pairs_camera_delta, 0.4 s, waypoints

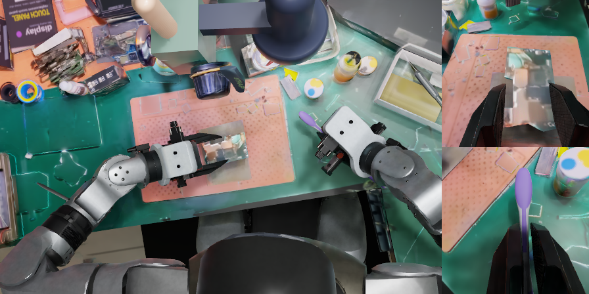R 168 -22 810, -48 -36 80, 66 -75 5, 7. L -2 6 818, 88 -21 42, 24 97 -2, 35. Camera 865, -13 -3 -99

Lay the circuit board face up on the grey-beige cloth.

R: position x=+3 y=-4 z=+11 rotation rx=+2.6 ry=+4.0 rz=+0.3 grip=-7 | L: position x=-2 y=-1 z=+14 rotation rx=-1.6 ry=-2.9 rz=+0.0 grip=-35
